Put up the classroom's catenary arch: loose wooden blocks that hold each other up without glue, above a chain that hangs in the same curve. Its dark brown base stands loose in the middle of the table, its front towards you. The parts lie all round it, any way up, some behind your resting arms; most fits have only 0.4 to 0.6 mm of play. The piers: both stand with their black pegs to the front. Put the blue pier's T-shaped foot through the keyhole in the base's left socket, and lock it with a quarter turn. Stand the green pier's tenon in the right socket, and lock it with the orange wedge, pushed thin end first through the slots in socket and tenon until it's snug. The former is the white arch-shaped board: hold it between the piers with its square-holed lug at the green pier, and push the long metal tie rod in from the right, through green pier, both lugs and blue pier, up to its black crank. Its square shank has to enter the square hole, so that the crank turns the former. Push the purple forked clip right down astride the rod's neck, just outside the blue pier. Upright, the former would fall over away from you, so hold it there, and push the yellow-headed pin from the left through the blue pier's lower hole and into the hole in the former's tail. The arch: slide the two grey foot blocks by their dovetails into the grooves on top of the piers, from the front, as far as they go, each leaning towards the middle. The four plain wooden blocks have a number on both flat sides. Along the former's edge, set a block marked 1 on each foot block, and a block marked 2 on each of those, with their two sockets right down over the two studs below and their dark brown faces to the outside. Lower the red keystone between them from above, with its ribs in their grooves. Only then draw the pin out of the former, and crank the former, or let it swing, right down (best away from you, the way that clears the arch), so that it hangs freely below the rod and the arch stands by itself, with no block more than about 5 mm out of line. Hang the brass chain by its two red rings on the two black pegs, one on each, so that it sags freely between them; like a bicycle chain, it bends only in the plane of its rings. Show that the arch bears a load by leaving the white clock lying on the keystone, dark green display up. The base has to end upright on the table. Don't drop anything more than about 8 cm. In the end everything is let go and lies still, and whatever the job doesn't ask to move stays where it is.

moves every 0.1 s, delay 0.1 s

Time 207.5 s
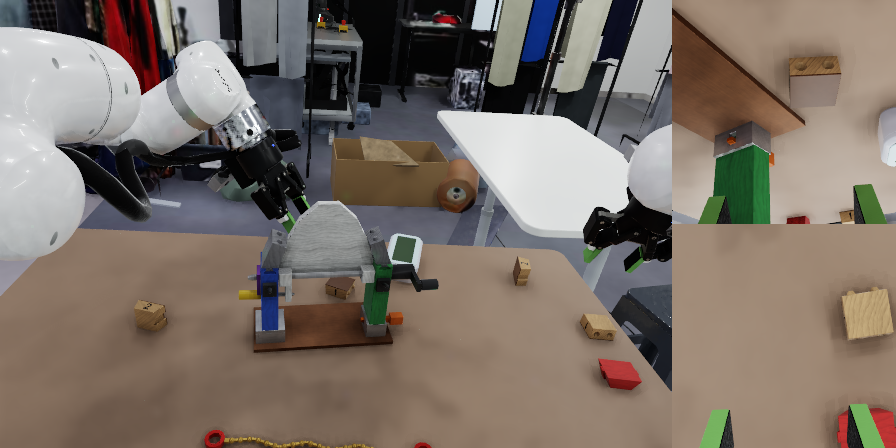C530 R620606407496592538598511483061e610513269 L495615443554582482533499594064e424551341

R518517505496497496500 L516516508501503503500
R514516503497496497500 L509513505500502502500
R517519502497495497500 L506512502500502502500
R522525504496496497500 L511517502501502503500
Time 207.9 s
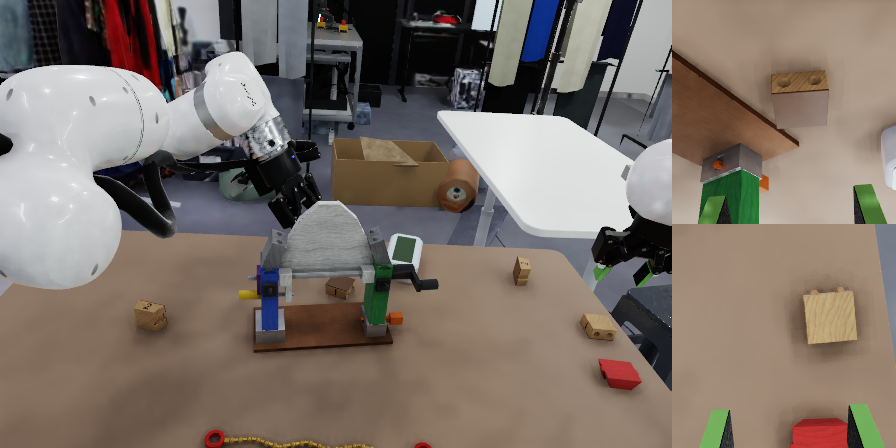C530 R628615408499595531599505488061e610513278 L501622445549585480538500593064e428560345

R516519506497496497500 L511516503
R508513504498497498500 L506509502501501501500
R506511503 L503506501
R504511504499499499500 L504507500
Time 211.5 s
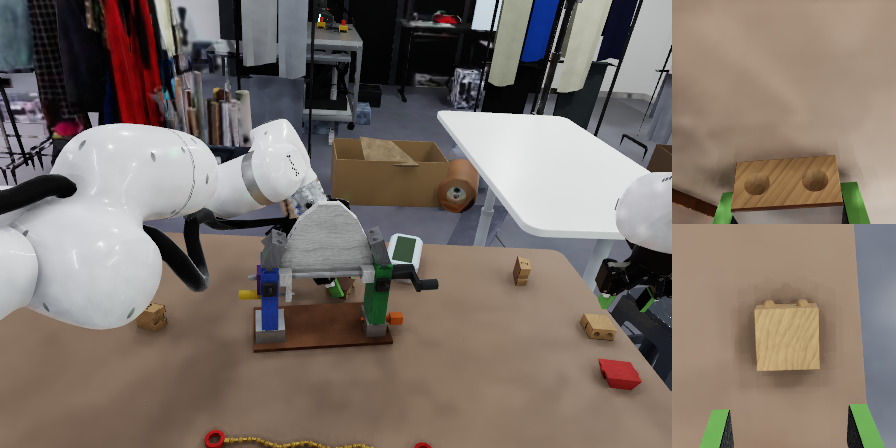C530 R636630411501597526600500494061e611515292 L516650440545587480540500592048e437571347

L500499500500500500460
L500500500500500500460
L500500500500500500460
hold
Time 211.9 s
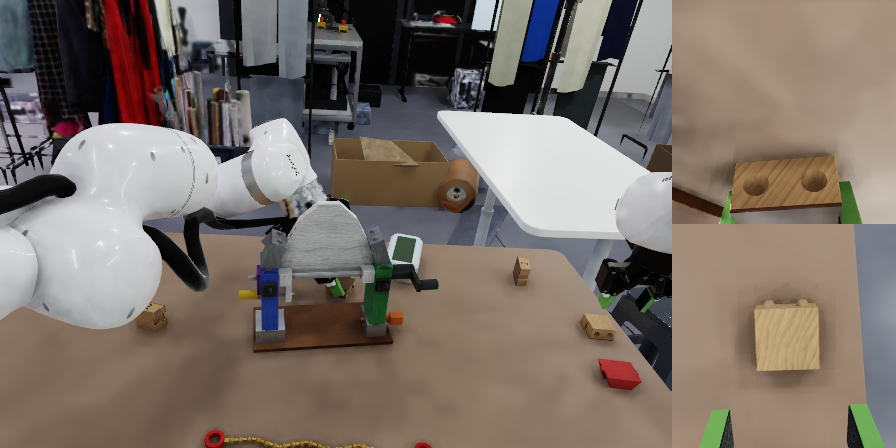C530 R636630411501597526600500494061e611515292 L516649441546587480540500592045e437570347

L500489500
L500477500
L495461498499500498490
L490455496498499496490
L480454491496497489490
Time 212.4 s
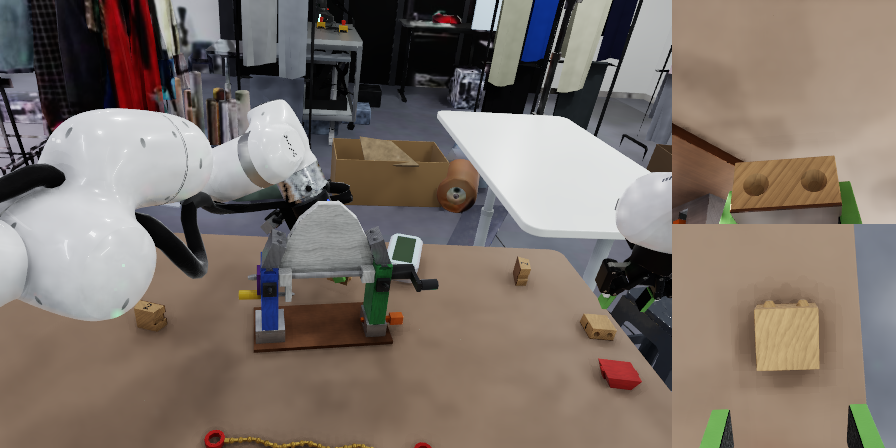C530 R636630411501597526600500494061e611515292 L516638440547586479540500592045e434566345

L474456487494495484490
L468462485494494482490
L469465485495494483490
L473467485495493483490
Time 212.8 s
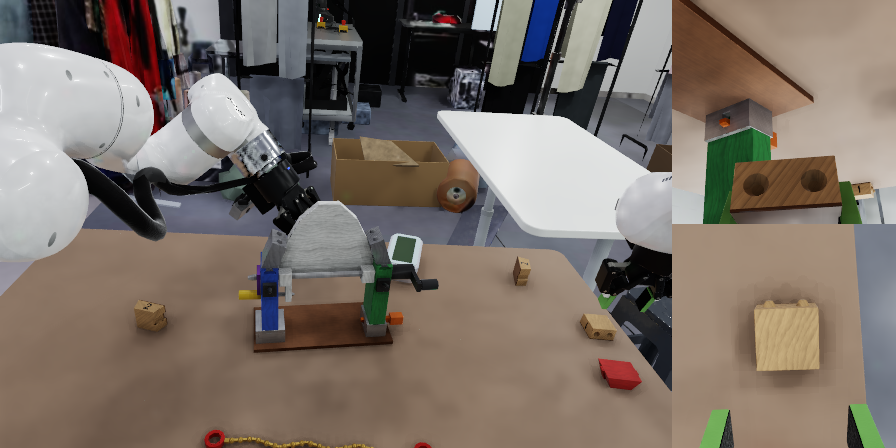C530 R636630411501597526600500494061e611515292 L504619436566572477533500594045e423549340

L472468485495492483490
L472469485496492483490
L473470484497492483490
L478470484497491483490
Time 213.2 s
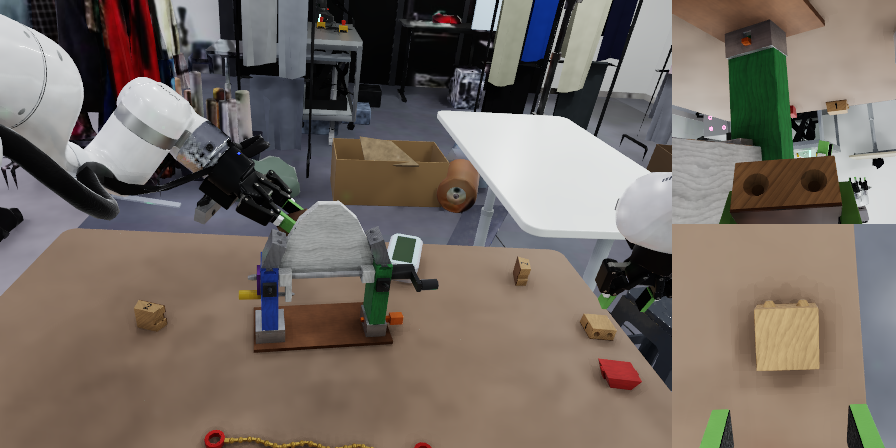C530 R636630411501597526600500494061e611515292 L492605431584552481522500598045e412537331

L480471483498490483490
L485472481499490483490
L489473480499489484490
L499475478500489484490
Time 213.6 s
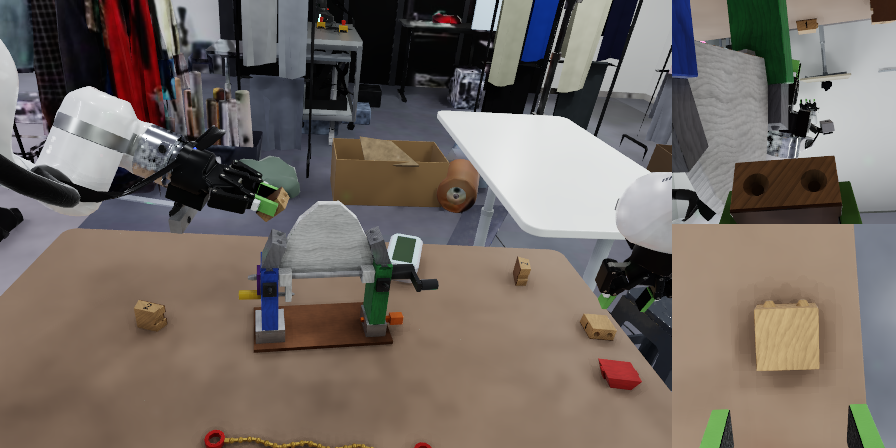C530 R636630411501597526600500494061e611515292 L484593424595529493508500600045e406528319

L507477476500489484490
L517485474500490486490
L518492479501492489490
L517495484501493491490
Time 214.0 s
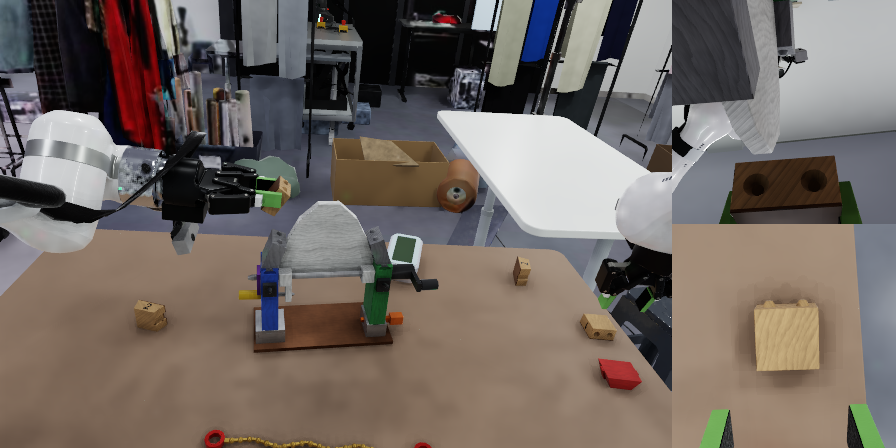C530 R636630411501597526600500494061e611515292 L488584414599508507493500600045e406521307

L511496490500495494490
L504505494500497497490
L500509497
L499512498501499498490
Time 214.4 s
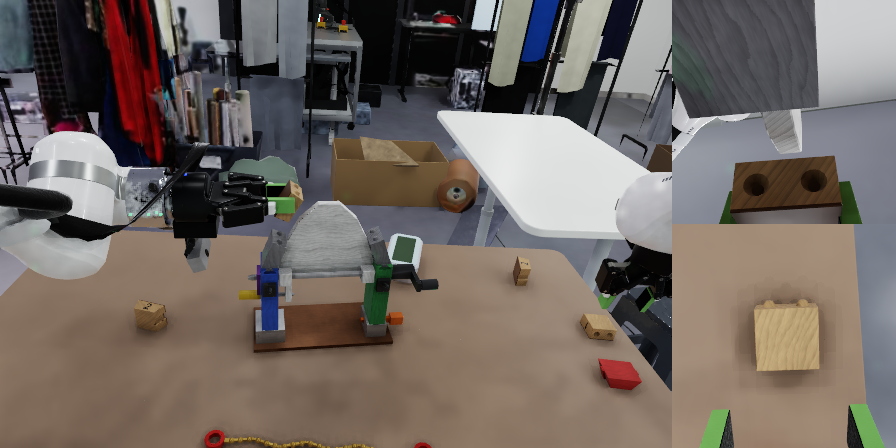C530 R636630411501597526600500494061e611515292 L492584410599500512488500599045e407520303

L499509498
L499507499
L499506499500499499490
L499506499
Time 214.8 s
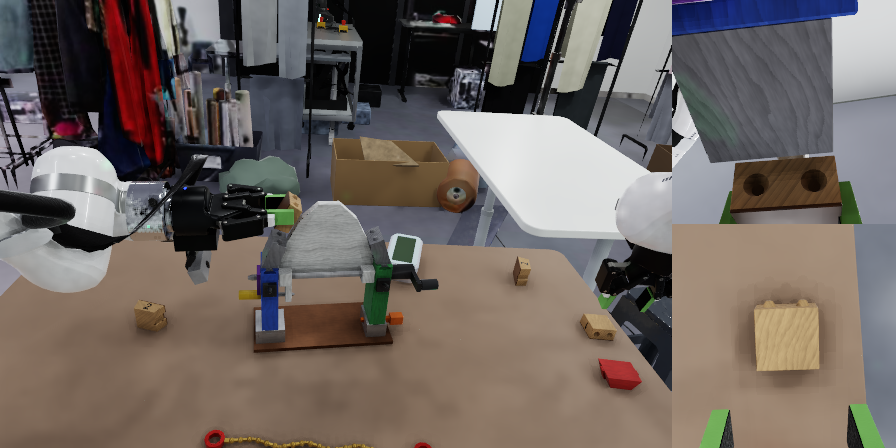C530 R636630411501597526600500494061e611515292 L492588409599499513487500599045e407520304

L499508498
L500505500
hold
hold
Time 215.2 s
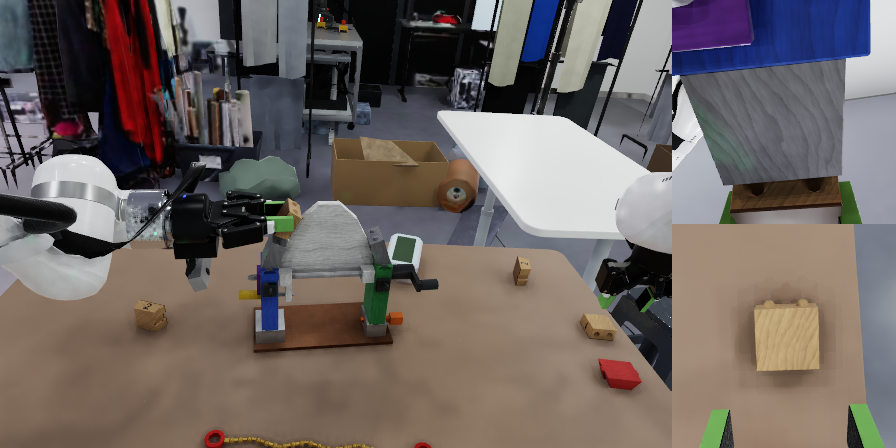C530 R636630411501597526600500494061e611515292 L492591408599498514486500599045e407520305

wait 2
R501513503 L500502500500499498490
R501526507 L501505500
R501534510 L500506500
R500527510 L500503500
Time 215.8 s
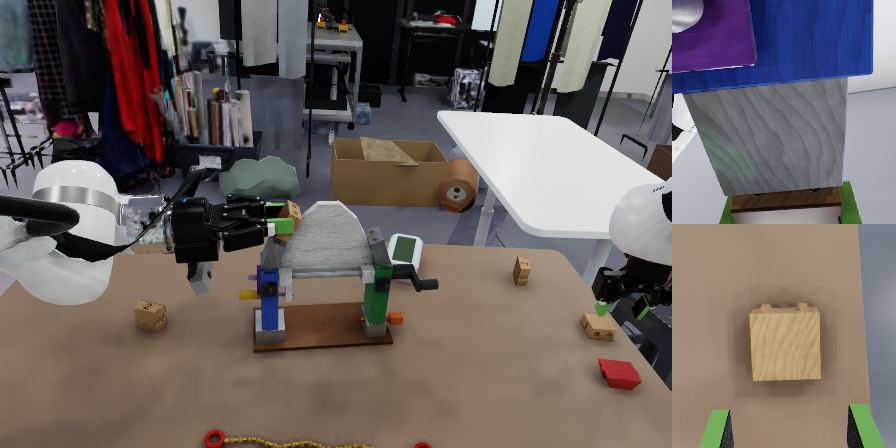C530 R636637412502597526600500493061e611516296 L492592409599496515485500599045e407521306

R500517508 L500501500
R500513506 L499502500
R500514505 L499503500
R500512505 L499503500
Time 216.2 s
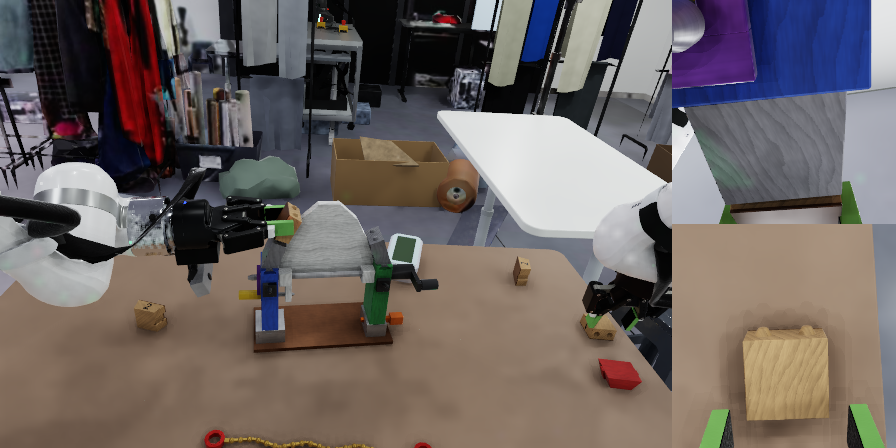C530 R637644414502597526600500493061e611518304 L492592409599496515485500599045e407521306

R500508504 L500502499
R500506504 L499502499
R500507503 L499502499
R500507503 L499502499
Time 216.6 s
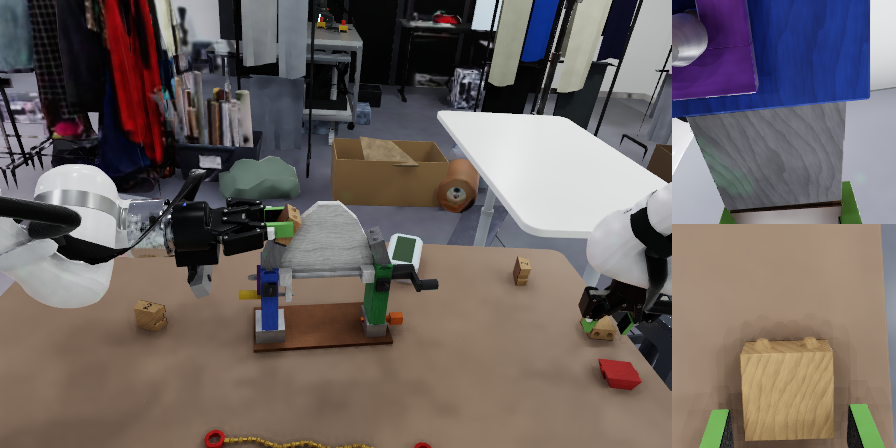C530 R636648415502597526600500494061e611519307 L491593409599496515485500599045e407521307

R500506503 L499502500
R500504503 L499502500
R501503502 L499502500
R501503502
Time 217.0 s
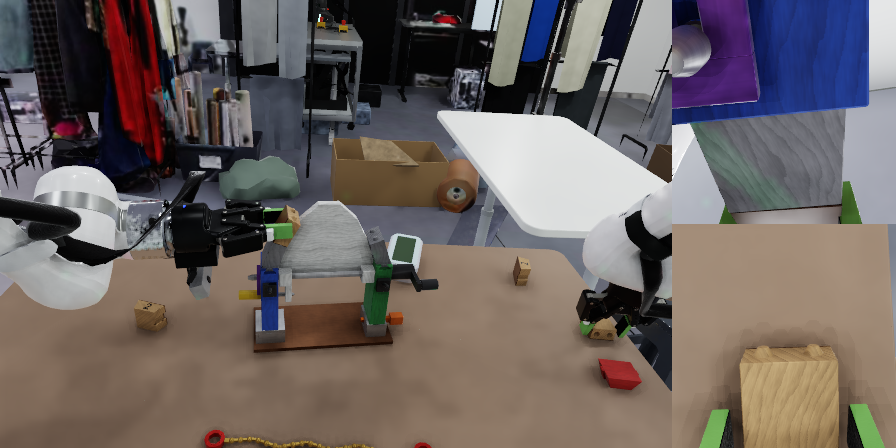C530 R636650416502597526600500494061e611520309 L491594409599496515485500599045e407521307

R500502502500500500460
R500501502500500500460
R500501501500500500460
R501501501500500500460
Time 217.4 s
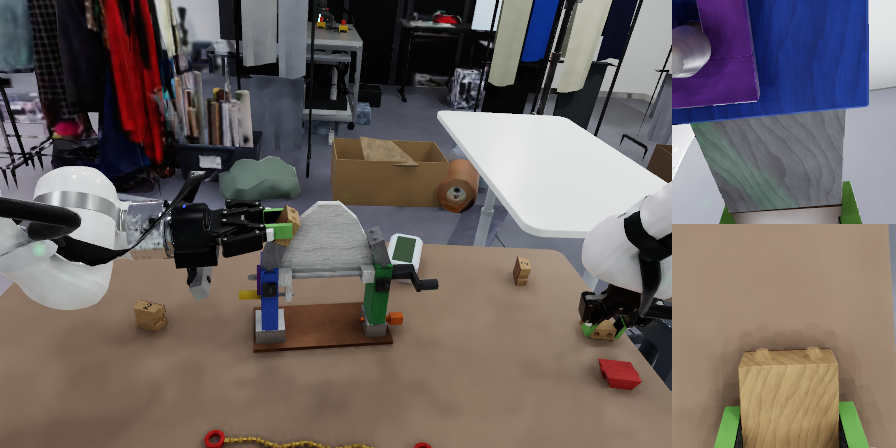C530 R636650416502597526600500494047e611520310 L491594409599496515485500599045e407521307

R501501501500500500460
R500501501500500500460
R500501501500500500460 L500501499500500499514
L500501499500500499509
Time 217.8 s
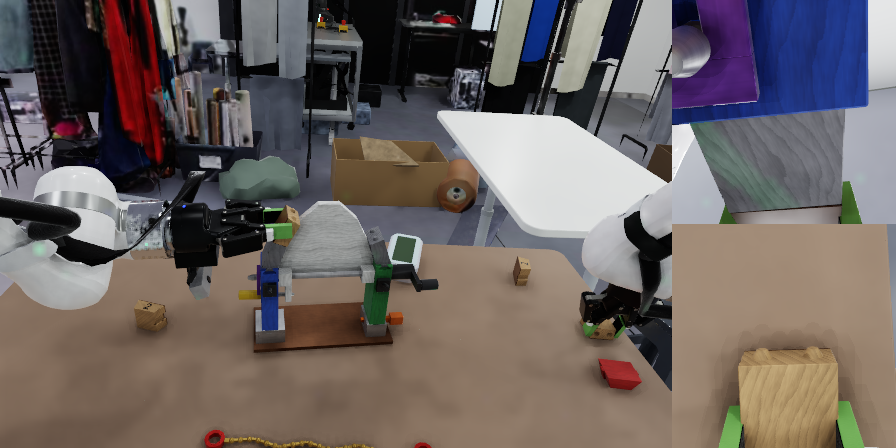C530 R637650416502597526600500494045e611520310 L491594409599496514486500599045e407521307

L500501500500500500509
hold
L500497500
hold
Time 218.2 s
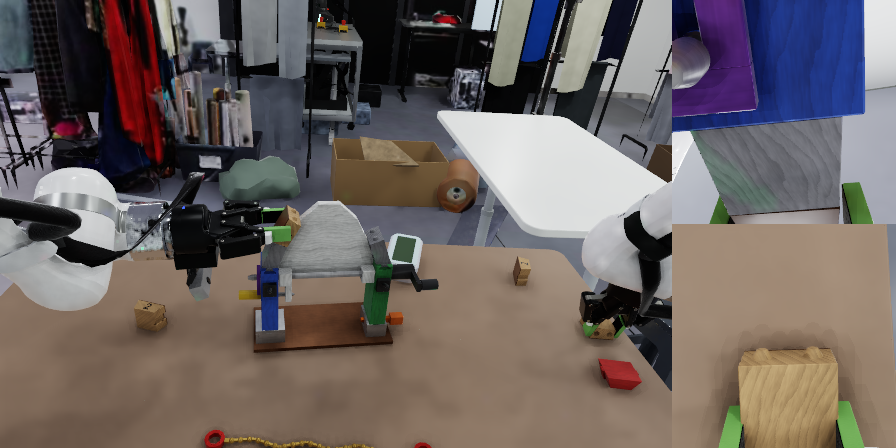C530 R637650417502597526600500494045e611520310 L491594409599496514486500599054e407522308

hold
hold
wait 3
R500489500 L488500498
R500477500 L476501497
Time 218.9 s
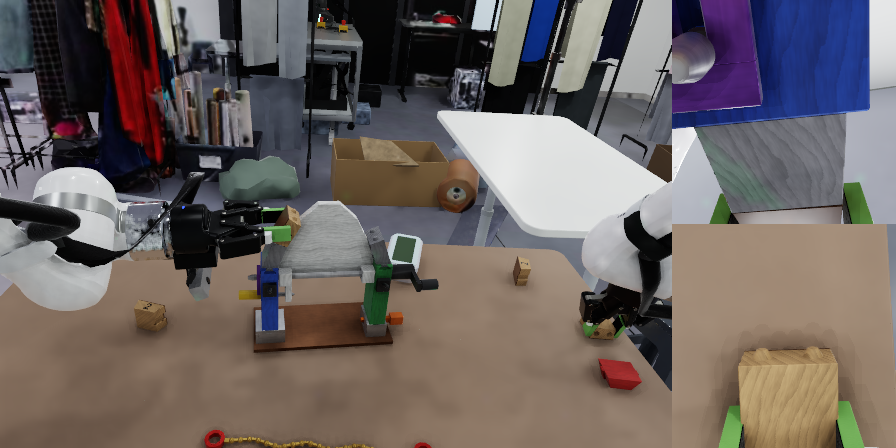C530 R637650417502596526600500494045e611520309 L491594409599496515485500599054e406521307

R495464500500498500490 L472493495502500503500
R491460499500496501490 L478486496505500506500
R490468499500497501490 L487483497505500507500
R477471503502491502490 L497478499507499511511
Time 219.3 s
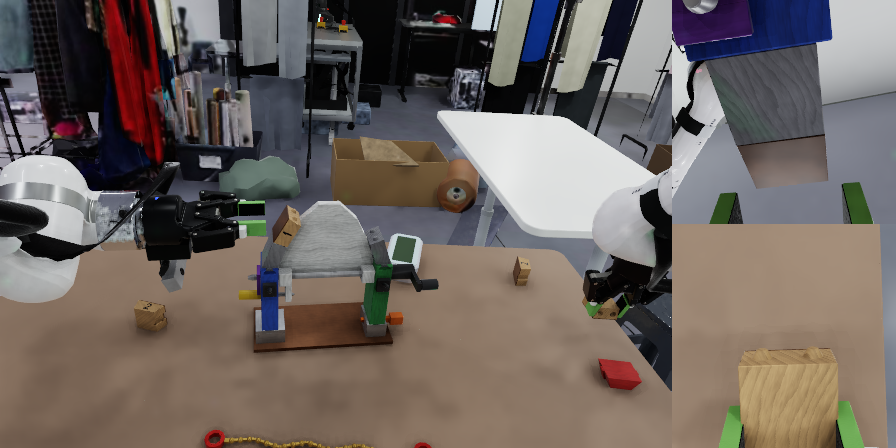C530 R634637418500596527600501497045e610517302 L481590407599501515485495599054e405519301

R462470507504484502490 L507471501510498514511
R455473507505484503490 L512468502509498513508
R465480505504487503490 L510479500505498510500
R473488504504489502490 L505491502504499507500
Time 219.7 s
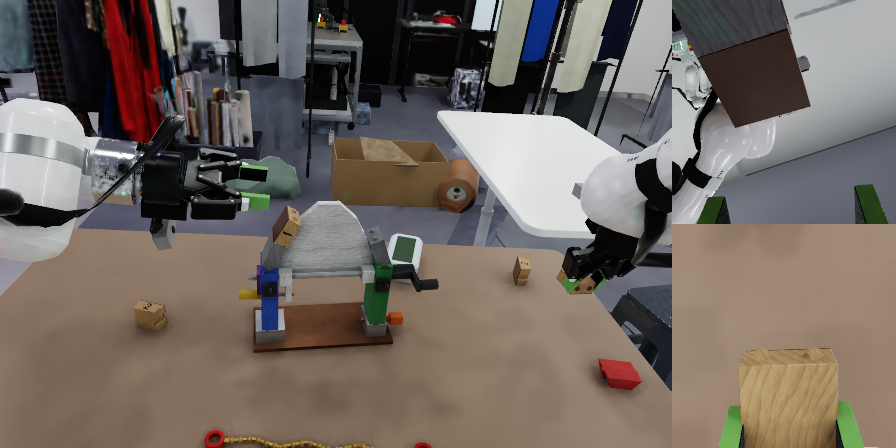C530 R620627421492595531599502517045e609515296 L484579407597515518485480597064e407516288

R469486504504488502490 L506487501505499507500
R467483503505487502490 L507483498505499508500
R470484502505488503490 L504486498504499507500
R470485502505488503490 L504487498504499507500
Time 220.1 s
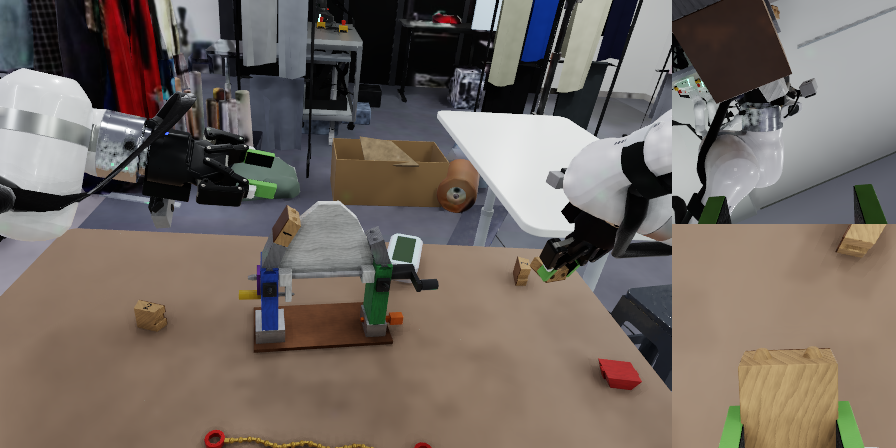C530 R607622423484592535594503535045e608515293 L486573407595524521487471595064e407516283

R468485501505488502490 L504488498505499507500
R468484501505489502490 L504487496504499507500
R470483499505489502490 L502488493504499506500
R470484499506488502490 L500490492504499506500
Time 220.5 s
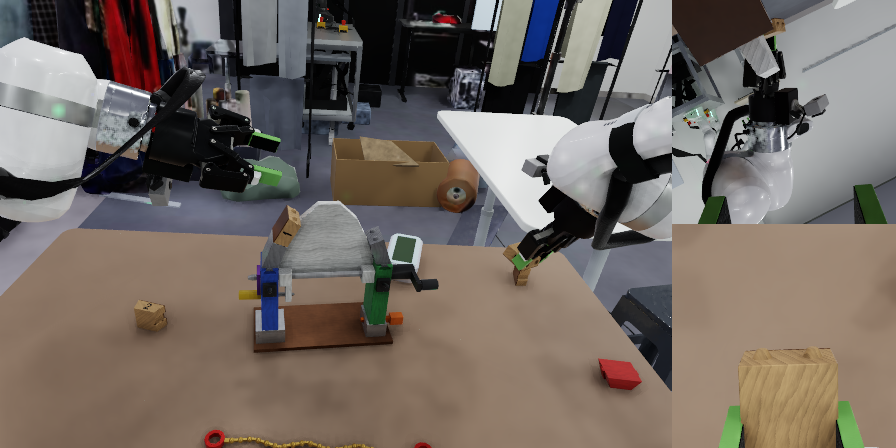C530 R594616424476589538586502550045e607514291 L488567406592531524489463592064e408515277

R469484499505488502490 L500490491504499506500
R469484498506488502490 L500490490504499506500
R469483497506488502490 L500491491504499506500
R469482496506489502490 L500492491503499506500
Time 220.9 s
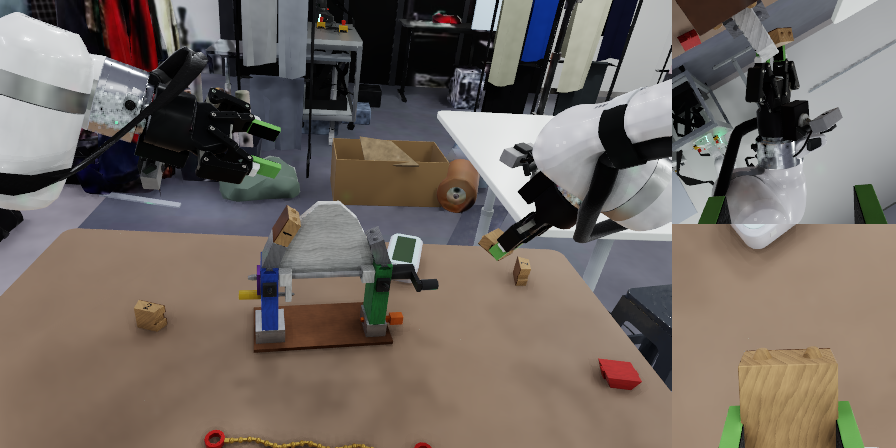C530 R582611424467586540576499565045e607514289 L488563402589537527491456590064e408516269

R470483495506489501490 L498492489503499506500
R470483495507488502490 L496493487503499506500
R470483495506489502490 L496494485503499505500
R470482494507489502490 L497495486503499505500
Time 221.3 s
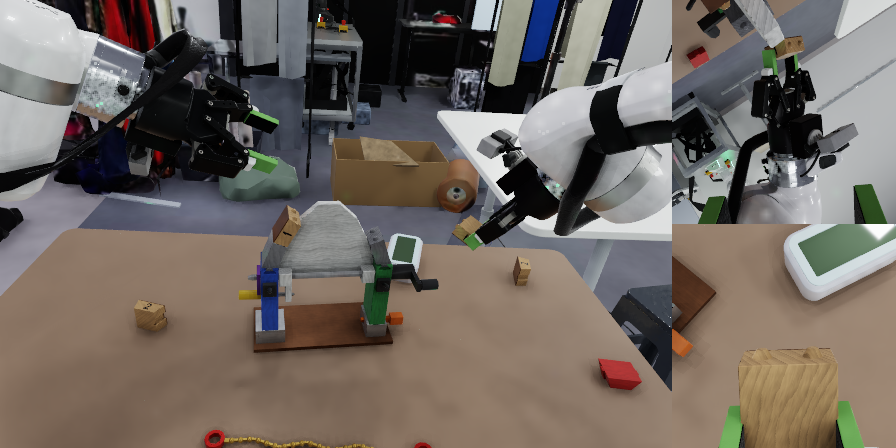C530 R568605423459581541564493577045e606514286 L487559397586542530494451587064e409517262

R470482492507489502490 L497495487503499505500
R470482491507489503490 L497495488503499504500
R472483491507489502490 L499497490502499503500
R471483490507489502490 L501500493502500503500
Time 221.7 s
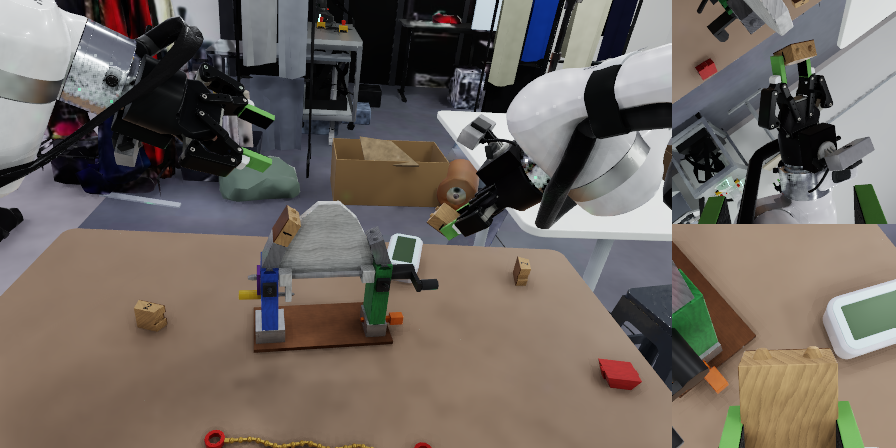C530 R556598420451576542551487585045e607513284 L486557392583546532496447585064e409519254

R471482490507490502490 L502500496502500503500
R472481489508490502490 L503500498
R472481489509489502490 L504501498501499502500
R472482488508490502490 L504503498
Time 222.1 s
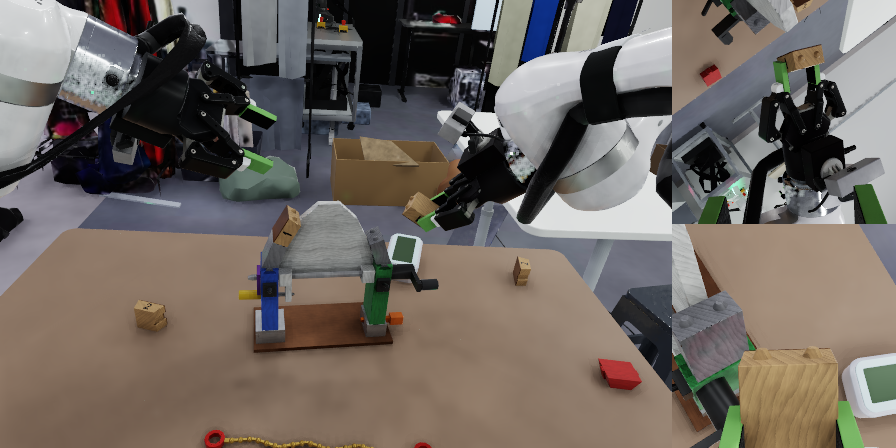C530 R544592417443571541537478590045e607513282 L487556390581547533498445583064e409519252

R473482487508490502490 L504501498501499502500
R473481486508490502490 L503502498
R474481486508490503490 L503501499
R474481486509490503490 L502502499501500501500
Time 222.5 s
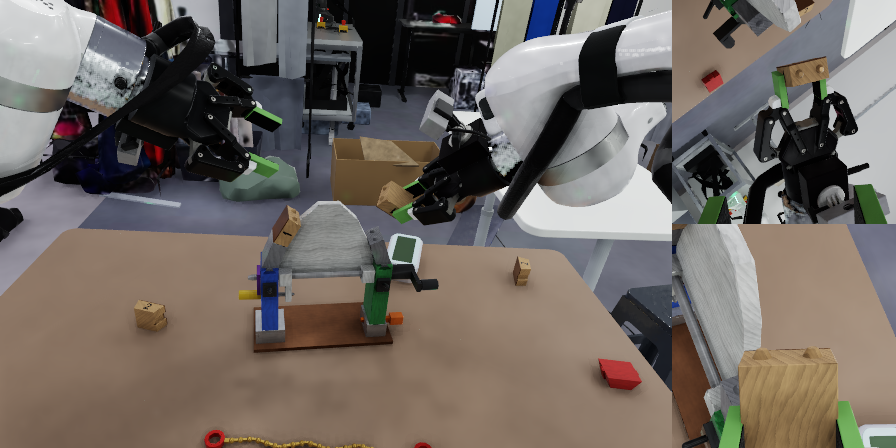C530 R532586412435565540524468592045e608513279 L488557389580549534499444583064e409520251

R473481484509490503490 L502501499
R474481484508491503490 L503501499501500502500
R476481484509491502490
R478483486509491502490
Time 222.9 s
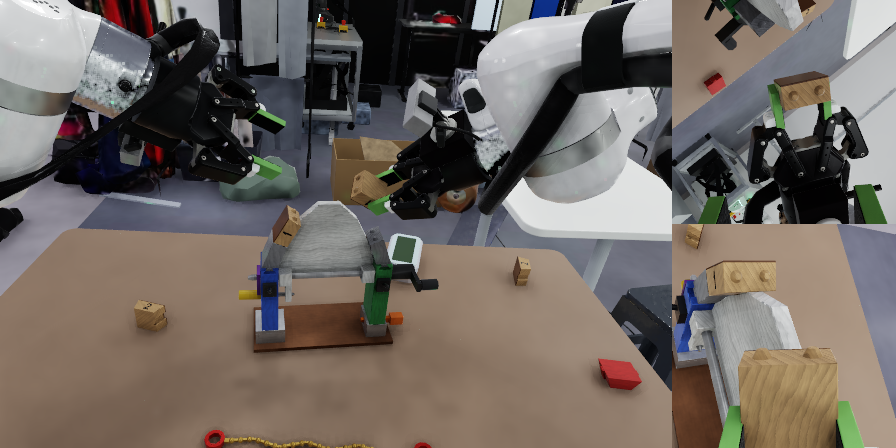C530 R521579406428558538512457590045e609513278 L489557389580549535500443582064e410520251

R479484486507493503490 L500500500
R485487489505495502490
R489489491505495502490
R490490492504496502490
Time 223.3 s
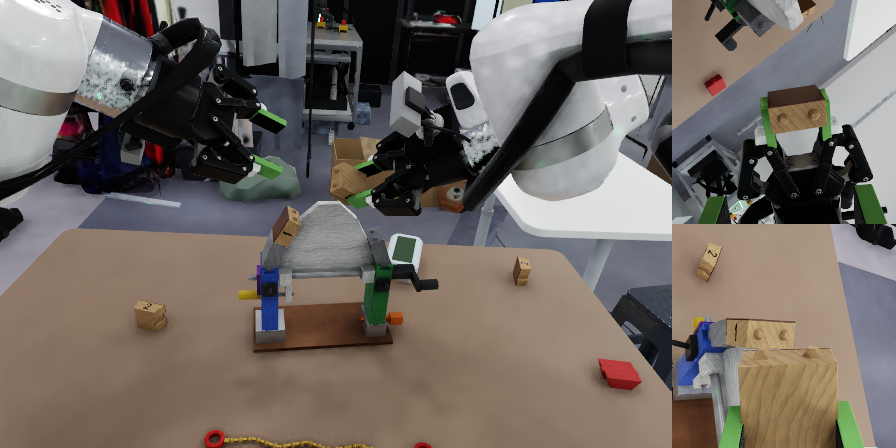C530 R513574402424553536505449586045e610513277 L489557389579550535500443582064e410520251

R491491493503497502490
R493491494503497501490
R495492495503497501490
R495493495502498501490
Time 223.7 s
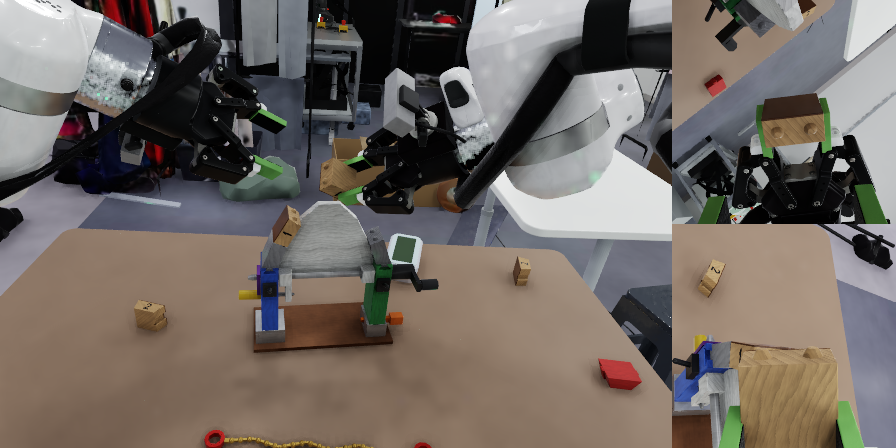C530 R510572400421551535502445584045e610513276 L489557389579550535500443582064e410520251

R495493495502498501490
R494492494503497501490
R496494496502498501490
R499495497
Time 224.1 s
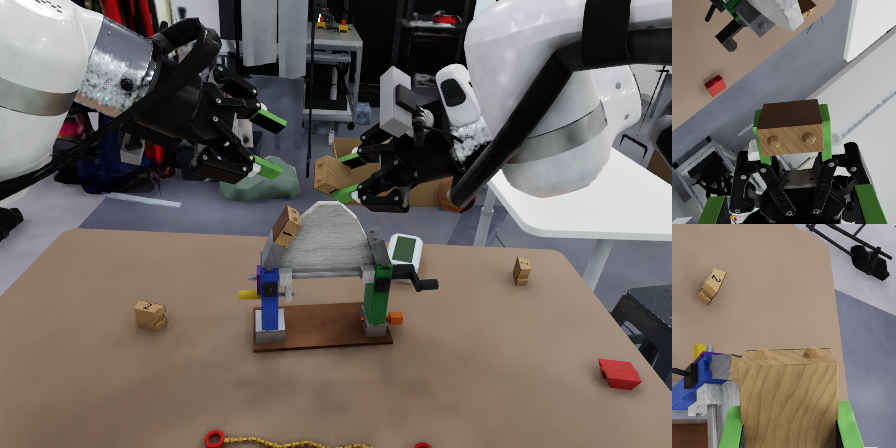C530 R507571398420550534499443582045e610513276 L489557389579550535500443582064e410520251

R500496498
R500496498
R500496498
R500496498
R500497498
hold
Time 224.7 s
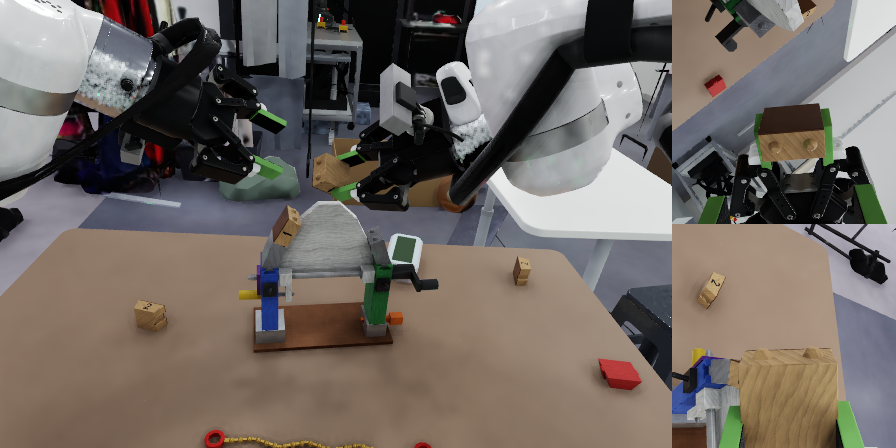C530 R507570398420549534500442582045e610513276 L489557389579550535500443582064e410520251

hold
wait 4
L512508505
L522513510500499501500
L526515513
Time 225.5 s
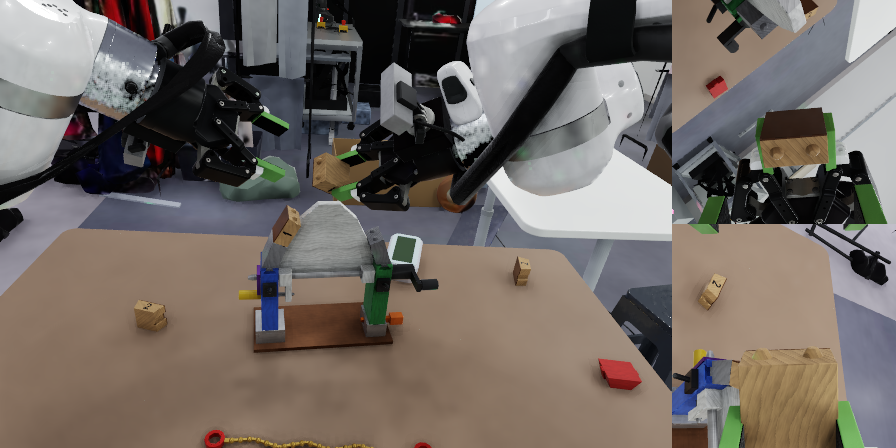C530 R507570398420549534499442582045e611513276 L492559389579551535500443582064e410520252

L514505508
L508503505
L510504505
L513507506
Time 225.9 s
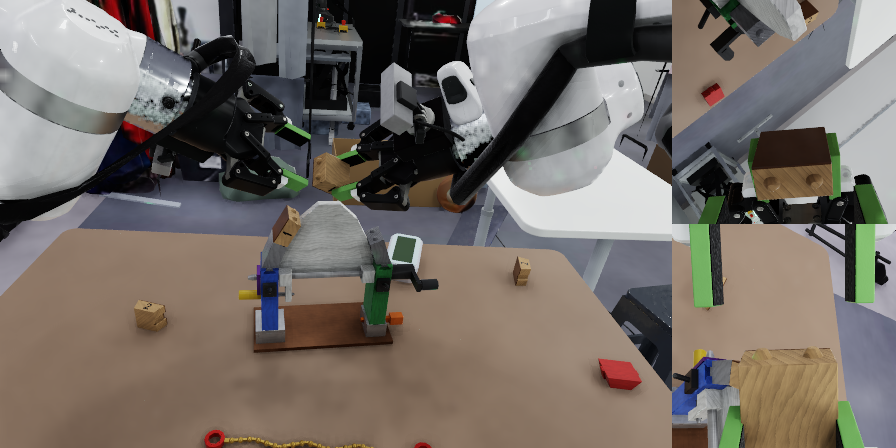C530 R507570398420549534499442582045e611513276 L498563392578551536500443582064e411518257

L511505506500499500500
L508503505
L508502504
L507504504
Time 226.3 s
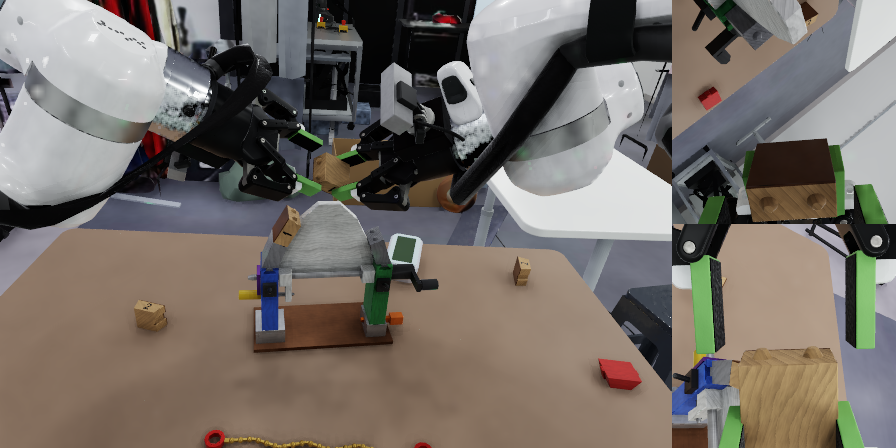C530 R507570398420549534499442582045e611513276 L502565394578551536499443582064e412517260

L505502503
L505502502
L505502503
L505502503
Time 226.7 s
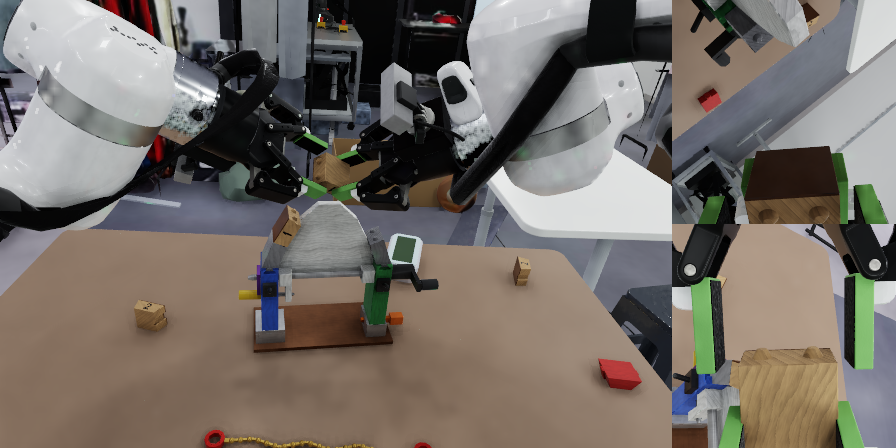C530 R507570398420549534499442582045e611513276 L503566394578552536499443582064e412517262

L504500503
L502499501501500499460
L502500501501500499460
L502501501500500500460
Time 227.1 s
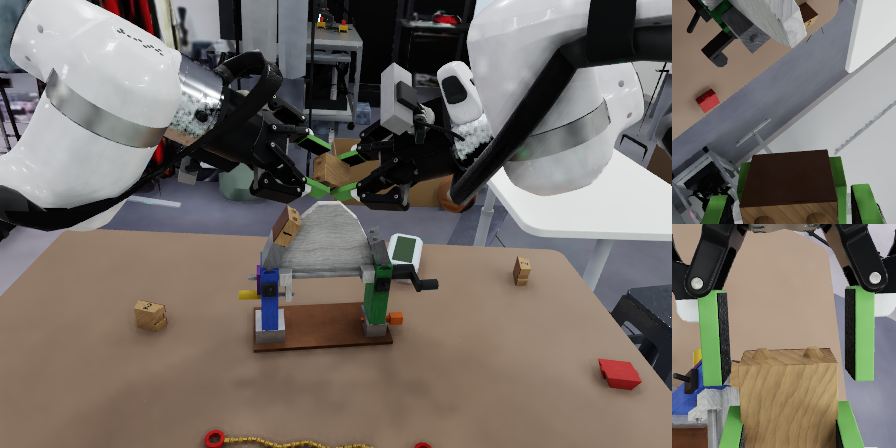C530 R507570398420549534499442582045e611513276 L504566395578551536499443582056e412517263

L501500501500500500460
L501500501500500500460
L501500500500500500460
L500500500500500500460
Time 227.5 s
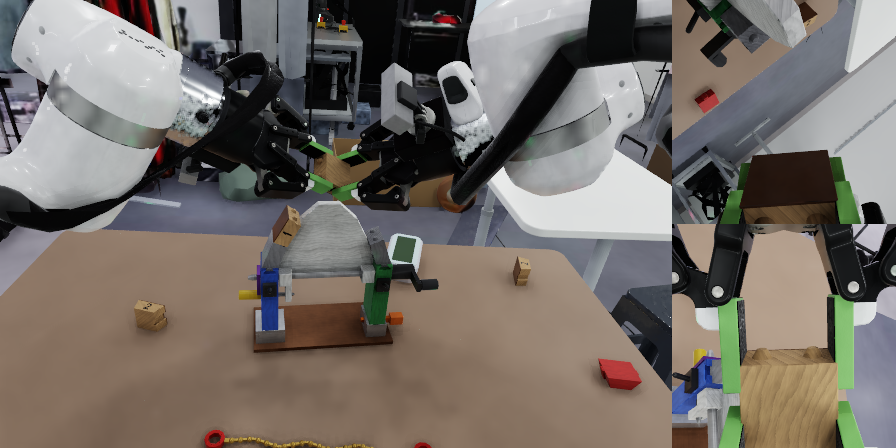C530 R507570398420549534499443582045e611513276 L504567395578551537499443582044e412517263

R500500500500500500514
R500500500500500501512
R500500500500500501512
R501500500500500500507
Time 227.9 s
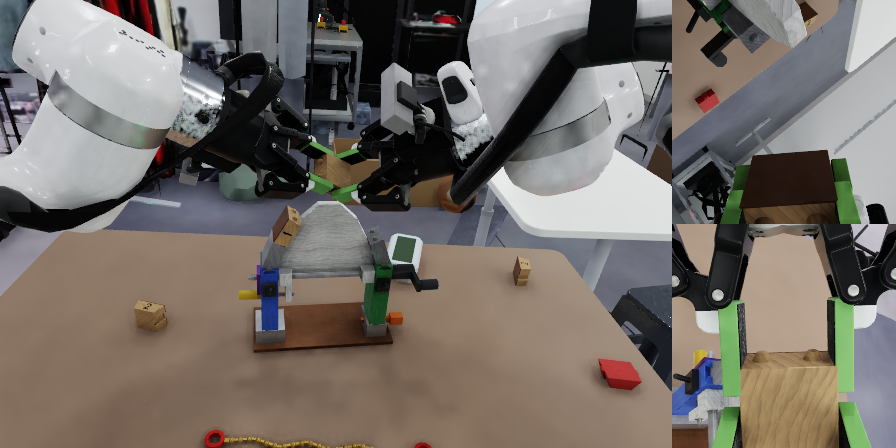C530 R507570398420549534500443582053e611513276 L504567395578551536499443582044e412517264

hold
hold
hold
hold
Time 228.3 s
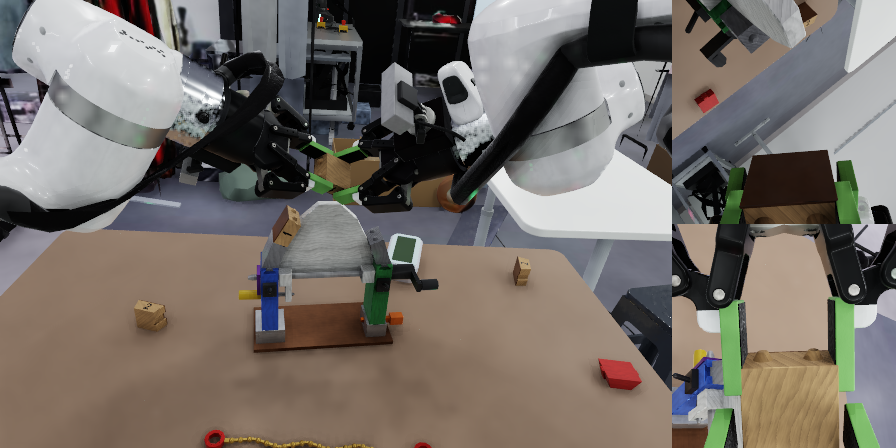C530 R507570398420549534499443582057e611513275 L504567395578551537499443582044e412517264

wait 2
R510495496 L501500500503503501490
R519489492 L501500500506506502490
R531488494502500497500 L501500500507507502490
R535493499504500493500 L501500501508508502490
R529499503503501493500 L502500500507507502490
